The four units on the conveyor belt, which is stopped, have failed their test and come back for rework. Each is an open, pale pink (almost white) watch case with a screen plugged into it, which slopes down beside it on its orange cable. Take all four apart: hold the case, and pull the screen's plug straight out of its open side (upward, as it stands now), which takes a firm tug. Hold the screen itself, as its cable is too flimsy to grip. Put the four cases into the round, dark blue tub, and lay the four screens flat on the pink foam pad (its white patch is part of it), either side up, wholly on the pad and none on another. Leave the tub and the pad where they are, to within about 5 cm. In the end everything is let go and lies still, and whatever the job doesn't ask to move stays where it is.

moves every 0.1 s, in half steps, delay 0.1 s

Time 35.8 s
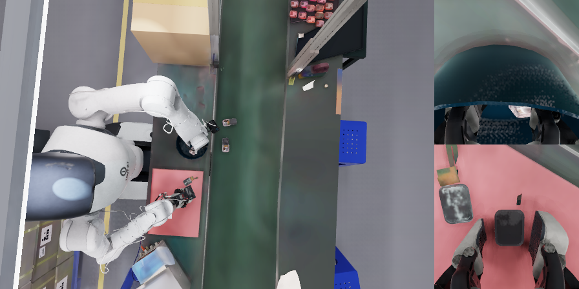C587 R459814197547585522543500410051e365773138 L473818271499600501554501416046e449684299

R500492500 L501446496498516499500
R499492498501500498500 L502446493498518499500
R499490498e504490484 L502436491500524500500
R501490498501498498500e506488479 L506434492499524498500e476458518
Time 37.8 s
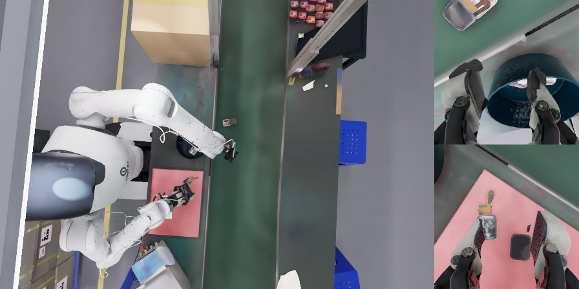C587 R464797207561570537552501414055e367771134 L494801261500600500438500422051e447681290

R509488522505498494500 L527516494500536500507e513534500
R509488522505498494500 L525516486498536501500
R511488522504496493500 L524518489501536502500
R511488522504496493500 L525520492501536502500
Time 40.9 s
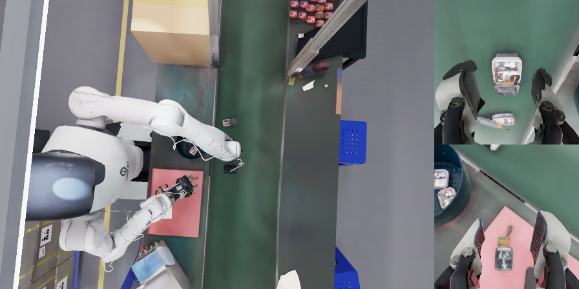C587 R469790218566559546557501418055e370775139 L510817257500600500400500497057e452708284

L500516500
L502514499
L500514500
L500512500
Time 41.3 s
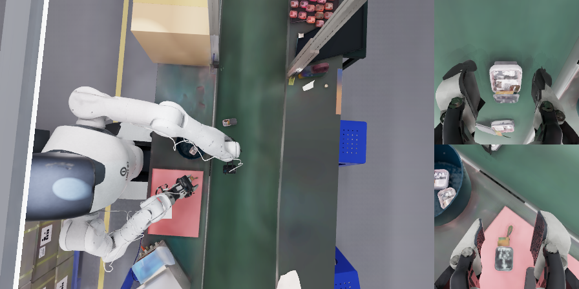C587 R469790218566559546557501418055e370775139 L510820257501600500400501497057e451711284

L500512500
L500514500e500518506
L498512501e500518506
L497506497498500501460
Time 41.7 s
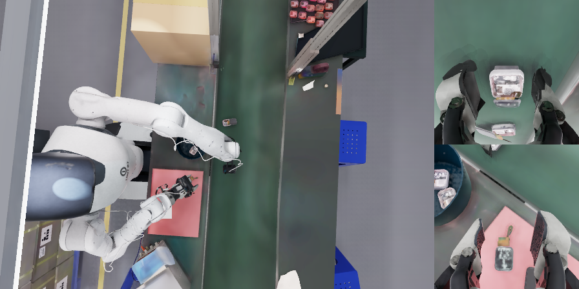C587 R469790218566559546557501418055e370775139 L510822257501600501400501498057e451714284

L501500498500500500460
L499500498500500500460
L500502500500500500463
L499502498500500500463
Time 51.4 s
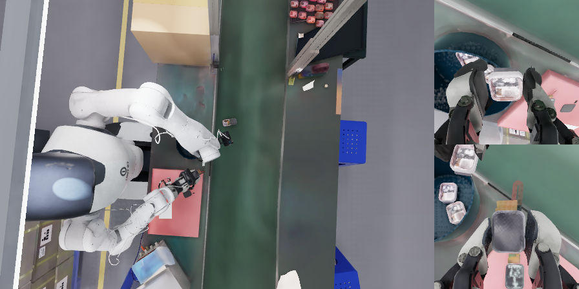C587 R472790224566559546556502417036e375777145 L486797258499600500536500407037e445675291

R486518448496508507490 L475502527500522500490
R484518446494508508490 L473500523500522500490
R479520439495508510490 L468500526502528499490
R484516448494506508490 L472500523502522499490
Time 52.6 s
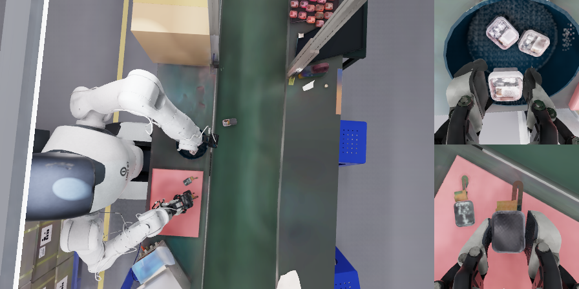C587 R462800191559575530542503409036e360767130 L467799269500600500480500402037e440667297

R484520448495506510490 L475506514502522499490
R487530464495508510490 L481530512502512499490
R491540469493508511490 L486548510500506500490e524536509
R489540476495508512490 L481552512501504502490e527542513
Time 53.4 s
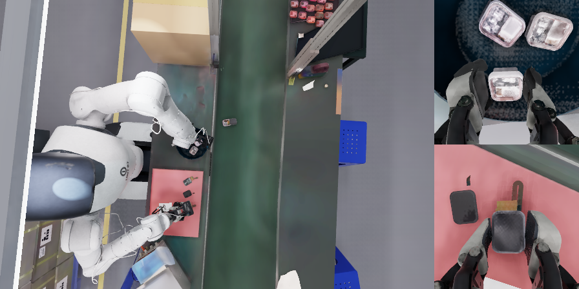C587 R458810180552583519533501406036e357764128 L461811271500600500468500405037e444674297

R500514500499502504490 L501520504
R500512500 L504516505
R502508501 L504514505
R500510500499502502490 L503512503
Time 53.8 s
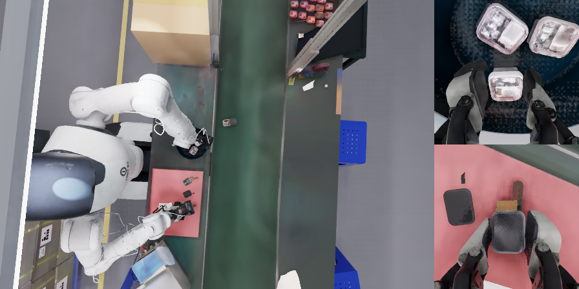C587 R458813180551584518532501405036e358765129 L461814272500600500468500405037e446677297

R500510500 L503512503
R500508500 L503512503
R500506500 L503508503
R501504502500500500516 L503504503500500500514
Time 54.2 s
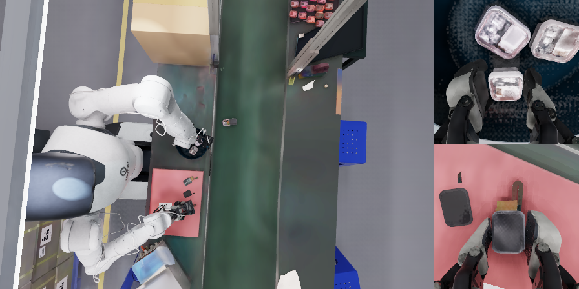C587 R458814179550585517531501405036e358766129 L461816272500600500468500405037e447679296

R501504502500500500516 L505502503502500499510
R500504500500500500513 L503500503502500499508
L503500503e500502508
Le501502510
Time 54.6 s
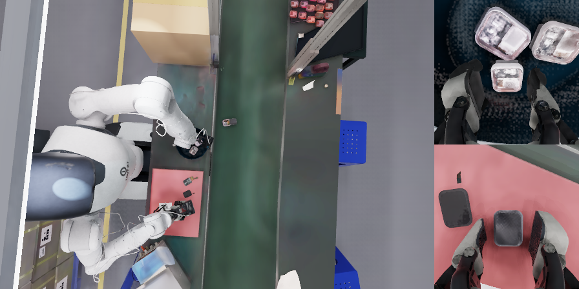C587 R458814179550585517531500405050e358766130 L461817272500600501468501405046e447679296

hold
hold
hold
hold
hold
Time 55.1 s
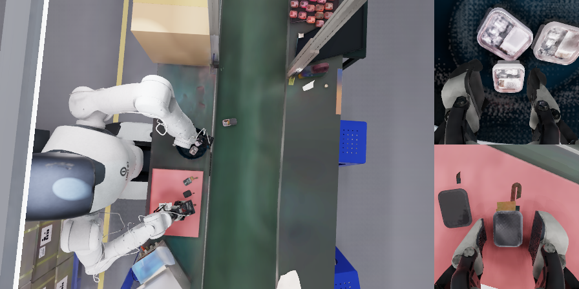C587 R458814179550585517531500405050e358766130 L461817272500600501468501405046e446678297

hold
R501494502 L501470498500512500500
R501488502501498498500 L501440498500524500500
R502488501 L505452496499516498500
R503486497501498498500 L510452499499518498500
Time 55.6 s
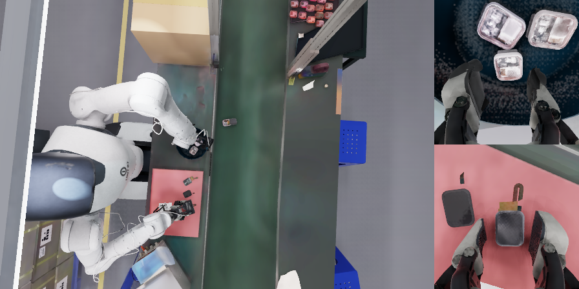C587 R458813180551584518532501405050e358765129 L462808272500600501456501410046e443672298

R503482497501496496500 L511440501500530500500
R503484497 L518448503499522498500e477464515
R502484499501496496500 L517472507500524500500e490484514
R502478501503496495500 L514486506500534500500
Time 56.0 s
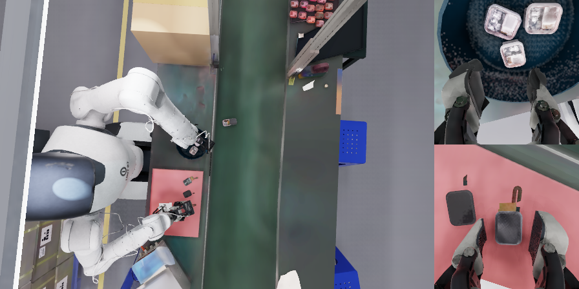C587 R458810180552583520535501406050e357764128 L464800272499600501441500419046e440667298

R505474503502496493500 L524490509499536498500
R506474505503494491500 L527492515500536500500
R505476509504494493505 L531494518502536499500
R505478509502494493505 L532498517501536498500
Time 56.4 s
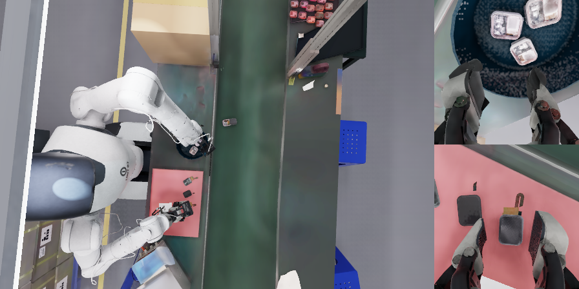C587 R459806181555580525538502408052e356763128 L469799274500600500421500439046e440666299

R507476515502494493500 L532500515500536500500e506510513
R508476519502496493500 L530500516500536500500e508512519
R509478524502496493500 L529500514500536500500
R510480526504496493500 L529500512500536500500
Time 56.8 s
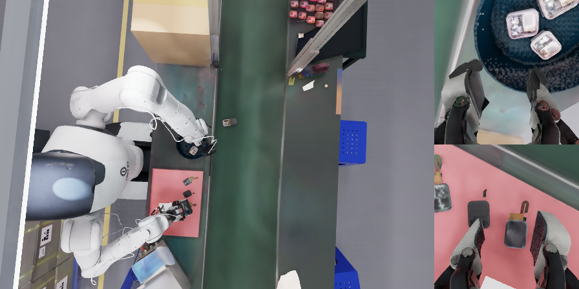C587 R460802185558577528541502409055e357764128 L475799277500600501407501464046e441668300

R509484529504496493500 L530502516500536500500
R509486529503494495500 L530504516500536500500
R509486531503494495500 L528504517500536500500
R511486528502496493500 L528504517500536500500e509518522
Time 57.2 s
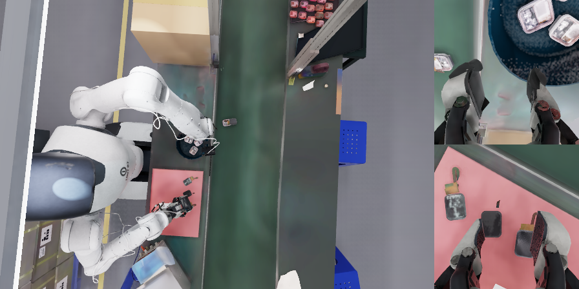C587 R462799191560573532545502411055e359766130 L482799281501600501400501496046e442671302

R509486531503496495500 L528506517500536500500e510520526
R509486531503496495500 L527508513498536501500
R511486528502496493500 L525508513499536502500
R509486529505496494500 L525508513499536502500
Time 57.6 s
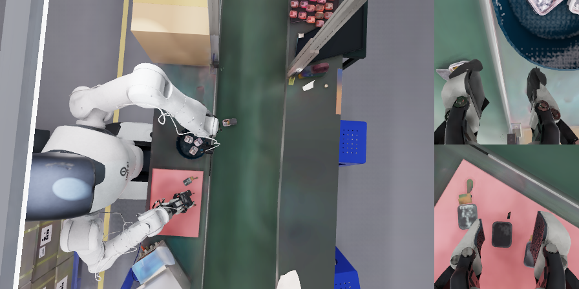C587 R464797197562571535548502412055e361768132 L488800284500600501403500524046e444675305

R509486529505496494500 L527510513498536501511
R511488528502496493500 L525510513498534501511
R509488529503496495500 L523512514499534502507
R509488529503496495500 L523512514497536503500
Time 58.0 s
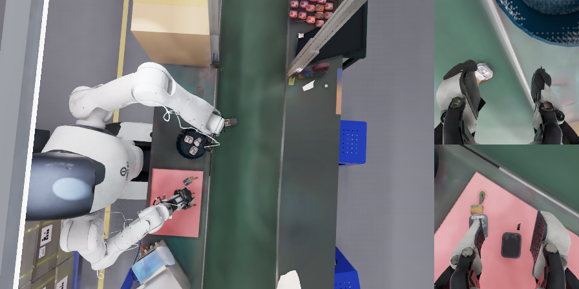C587 R465796203563568538550502413055e363770134 L493802287500600500412500547057e446679307

R510488526503496495500 L523514514497536503500e510528514
R509488529503496495500 L523516514499536502500
R511486528502496493500 L521518513499536502500
R509488529502496493500 L521518514499536502500
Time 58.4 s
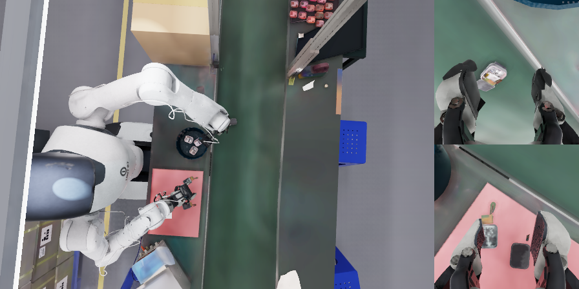C587 R466793208564565541552501415055e366772136 L498805289498600499429500570057e448684308

R508488527503496495500 L522518518499536502500
R508488527503496495500 L522520518499536502500
R509488524503498495500 L522520518499536502500
R506490521503498495500 L520520517499534502500
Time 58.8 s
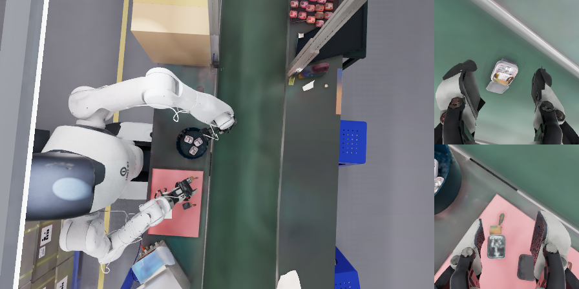C587 R468792214565562543555501416055e368774138 L503809292496600497451500587057e450689306

R505494511 L512512513501520502500
R505496509 L510510512501516502500
R505494509 L511510509500520500500
R505494509501498498500 L510512512500518500500
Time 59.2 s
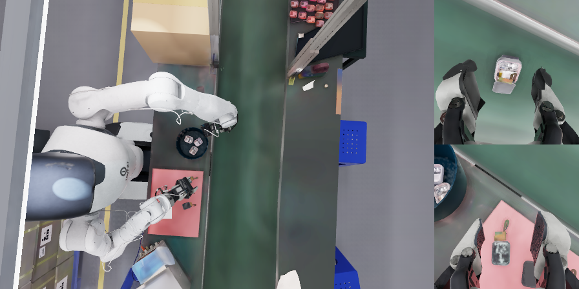C587 R468791216566561544555501417055e368775140 L505811294495600498466501594057e451694305

R504496505 L507510508501514502500
L504506507501508502500
R503496503 L504504505500508500500
R504496505 L506506506500512500500
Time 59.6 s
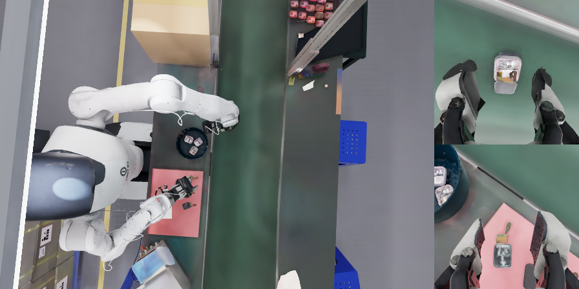C587 R469790217566560545556501417055e369775140 L507812295494600498474501597057e452697304

R504496505 L506508506501512502500
R504496505501498498500 L506508506501512502500
R503496503 L504504505502506499500
hold
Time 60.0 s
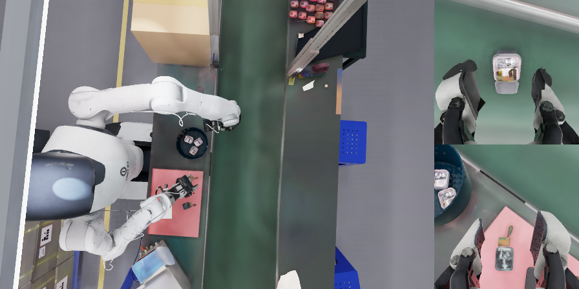C587 R469790219566559546557501418055e370775141 L508813296494600498481501598057e452698303

Le498502509
Le498502509
hold
hold
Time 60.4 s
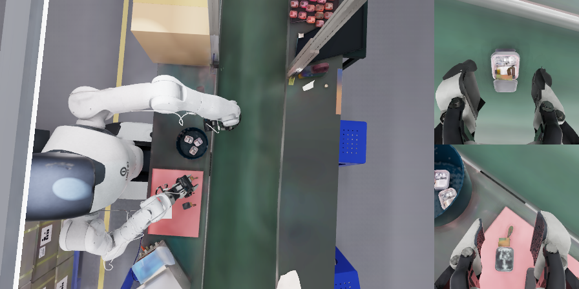C587 R469790218566559546557500418055e370775141 L508813296494600498481501598057e452699304

hold
hold
hold
hold
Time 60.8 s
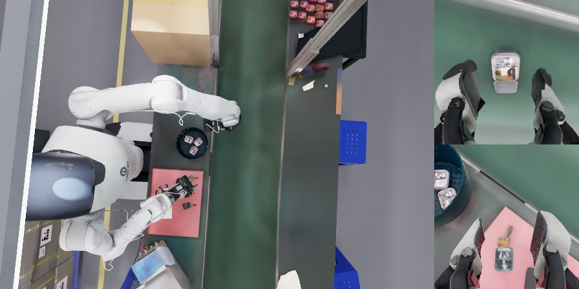C587 R469790218566559546557500418055e370775141 L508813296494600499481500598057e452699304

hold
L498516501
L498526499
L499528498500502500500
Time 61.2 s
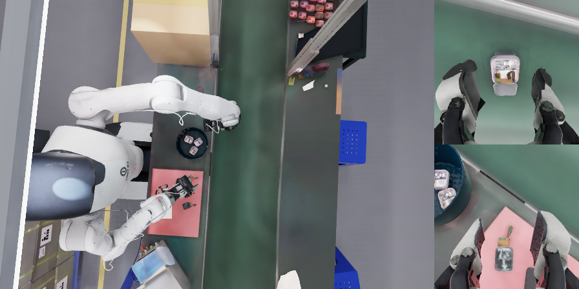C587 R469790218566559546557500418055e370775141 L507817297493600499481500598057e452701304

L503518497
L504514499
L503512497
L503512497
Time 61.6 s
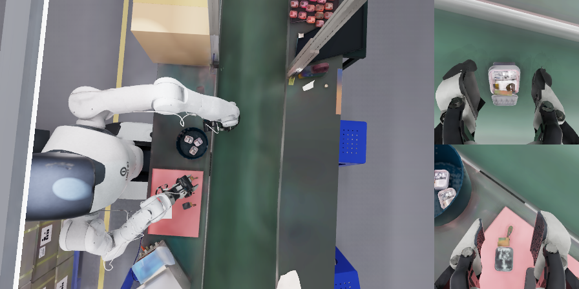C587 R469790218566559546557500418055e370775141 L507820297493600499481500598057e452704304

L503512497
L503510497
L503510497
L503508497
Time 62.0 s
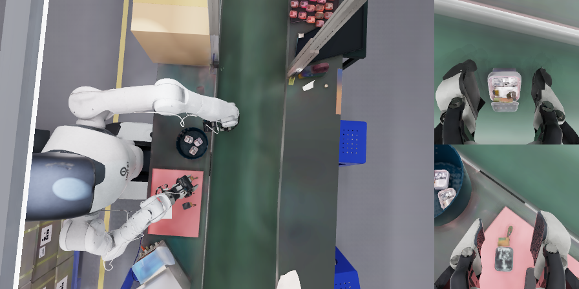C587 R469790218566559546557500418055e370775141 L507822297493600499482500598057e452706303

L503504497500502500460
L503500497500502500460
L502502499499500498460
L502502499499500498463
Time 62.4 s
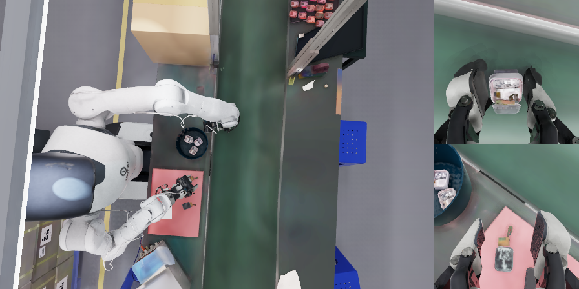C587 R469790218566559546557500418055e370775141 L507822296494600499482500598037e452706303

L500502500500500500463
L500502500500500500463
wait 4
R501500502 L500480500500492500490
R501500504 L500460500499486498490
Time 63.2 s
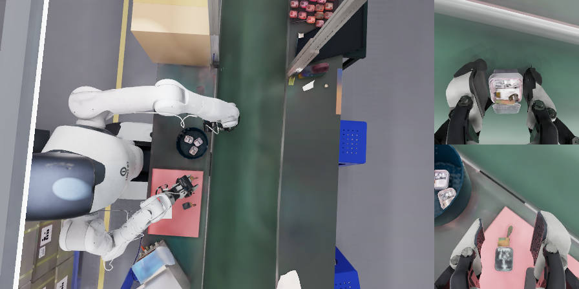C587 R469790218567559546557500418055e370775141 L507822296493600499480500598037e452704304

R502500506 L506452500501474496490
R500498508 L506456498501464496490
R500498508 L503460497501462498490
R500498508 L503460497501462498490
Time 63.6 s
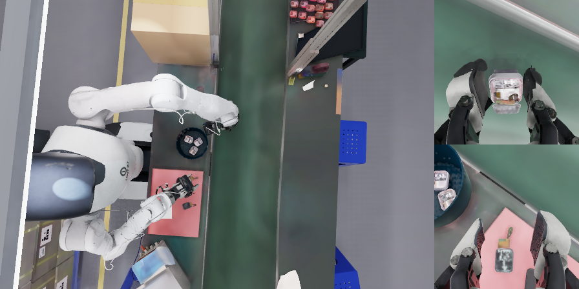C587 R470789219567559546557500418055e370776141 L507813297496600499454499589037e451697307

R500498508502498499500 L505462496501464496490
R500498508 L503462497501464496490
R502498508 L502464493501462496490
R503496510 L502466491501462496490
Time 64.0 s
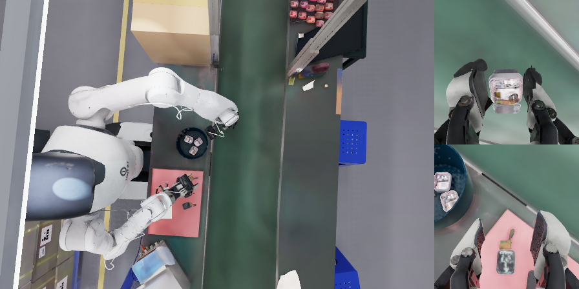C587 R470789220566558547557501418055e371776142 L507808296499600500433499574037e450692309

R501498510501498498500 L500470487501464498490
R501498510 L500472485501464498490
R499500511 L499476484499462498490
R499498511 L497480484499462498490
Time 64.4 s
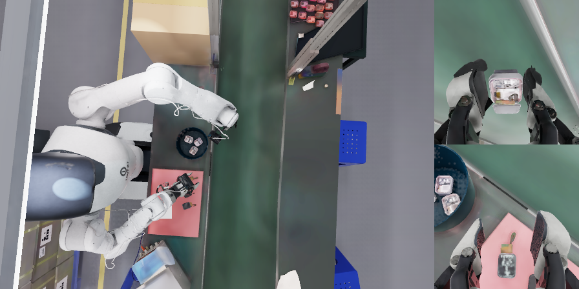C587 R470789222567557547558500418055e372776143 L506803294500600500415500552037e449689311

R501496510502498499500 L499484484499464498490
R503498510 L497484482500464500490
R502498512501498498500 L496486480500464500490e498480473
R502496514 L497488482500464500490e500480471
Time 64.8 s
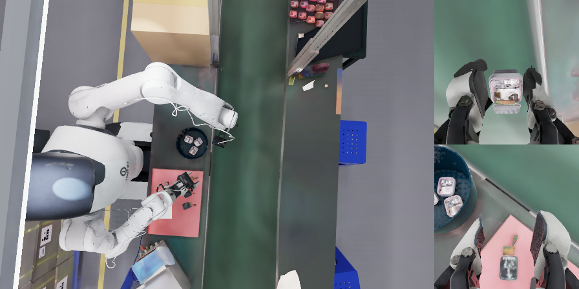C587 R471788223567556548558500419055e373777144 L505801289500600499402500522037e448686309

R502496514 L499490484502464499490
R502496512502498499500 L499492482501462498490
R502496512 L496492478501464498490
R502496512503498497500 L496492480502464499490
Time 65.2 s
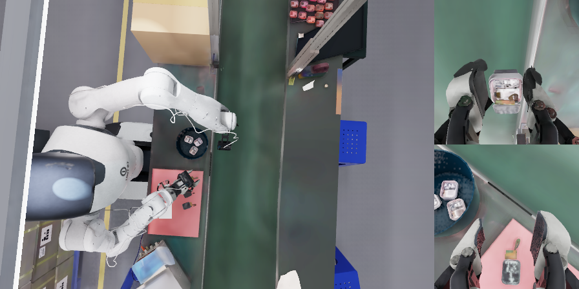C587 R471787225567556549559500419055e373777145 L503800286500600500400500497037e448684305

R502496512 L497492478502464499490
R500500513 L497492478502464499490e498496501
R500498515 L495492476499464498490e500498506
R502496512501498498500 L493494471498462499490
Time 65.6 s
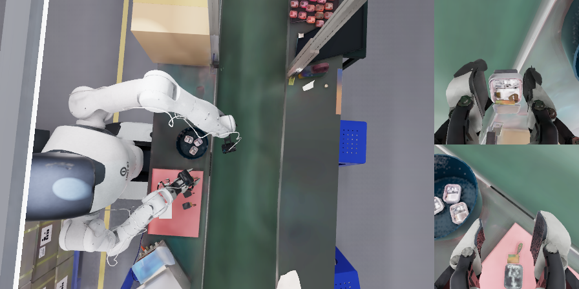C587 R472787227567555550559500420055e374778145 L502799281500600501405500469037e448683302

R502496512 L494494475500462500490
R502498512 L498492473499464498490
R502496514502498499500 L496492474499464498490
R502496512 L496492472499464498490
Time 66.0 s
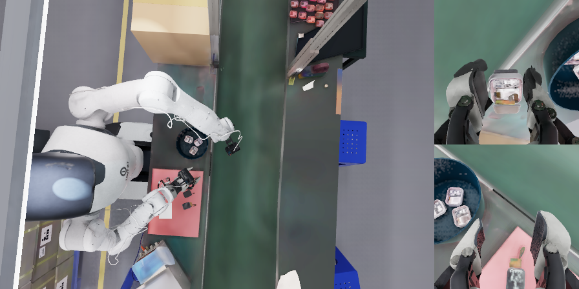C587 R472786229568553551560500420055e375778147 L500799277500600501418500443037e448683302

R502498512503498497500 L496492472499464498490e500502506
R502498514 L496492472500464500490e501504510
R502502512 L493494471498462501490
R502498512502496499500 L496494472498462499490
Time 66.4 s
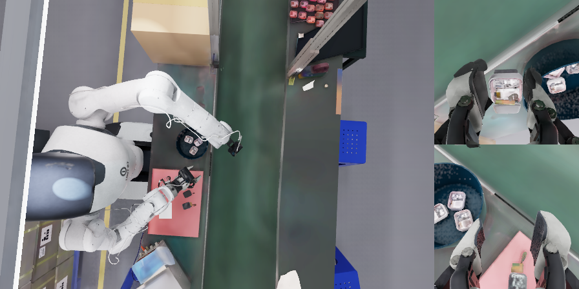C587 R473786231568552552561500421055e375779147 L499798272499600501438501422037e448683302

R503498510 L496494474498464499490
R505498509 L494494475499464498490
R505498509 L494494473500462500490
R503500510 L493494471500464500490
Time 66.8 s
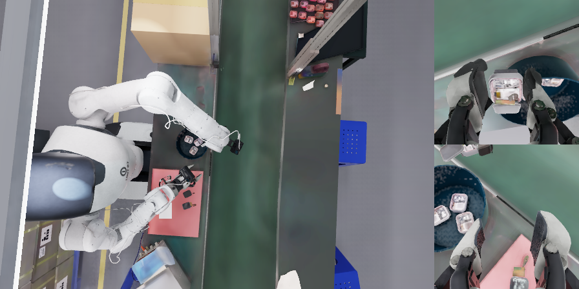C587 R474785232567551553562500421055e376779148 L497798267499600501463501407037e448684302

R503502510 L496494472499464498490e503510510
R503502510 L498494473499462498490e504512513
R503502510 L493496471496462499490
R502502508 L496496472498464499490
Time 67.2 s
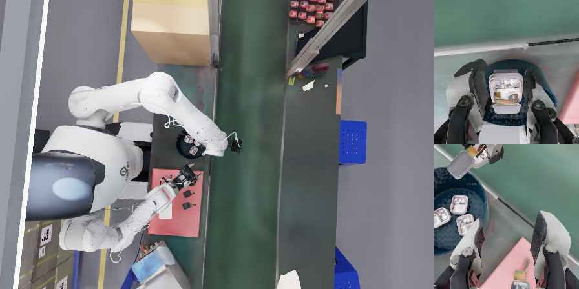C587 R475786233567551553562500421055e377779149 L495797261499600501494501400037e449686302

R502500508 L494496475500462500490
R504500507 L496496474499462498490
R504502507 L498494473499464498490
R502502508 L496494474498464501490
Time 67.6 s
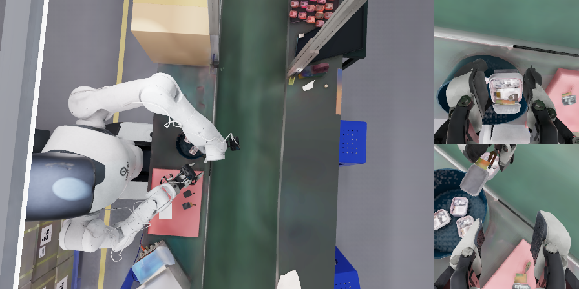C587 R476786234567551553562500421055e378780150 L494796257499600501519501402037e450688303

R502502508 L496494474498462499490
R502502508 L499494475499462498490
R504502505 L494494473500464500490e501496483
R504500505 L496496472499462498490e499488475
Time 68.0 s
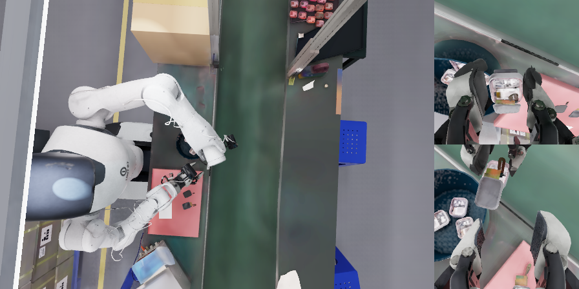C587 R476787235567551553562500421055e379780151 L491796251497600499546501411037e450690303

R502500506 L504492484503468495490
R502500508 L501494489501474498490
R513508515 L502494491499488498490
R522514523 L505494496e492472467
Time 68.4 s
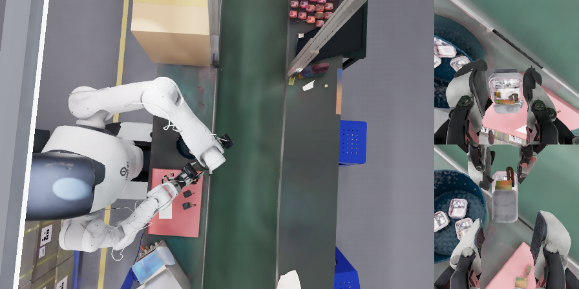C587 R478788236567551553562500421055e380780152 L491796248499600500562501422037e450688299

R516512518 L506494498e490466461
R513508515 L511494507
R513508515 L508496506
R513508515 L504496501e492482473
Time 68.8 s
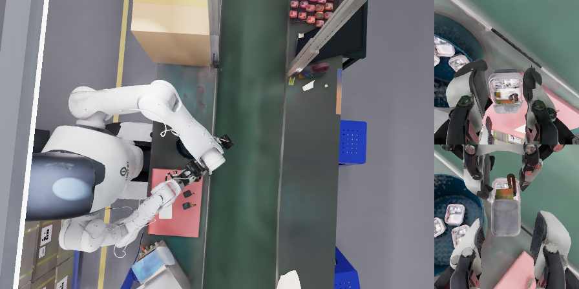C587 R481791239567551553562501421055e382781155 L491796248499600499562500421037e449684294

R508506514 Le489476464
R508506512 L508496506
R507504510 L503498503
R507504510 Le490484467
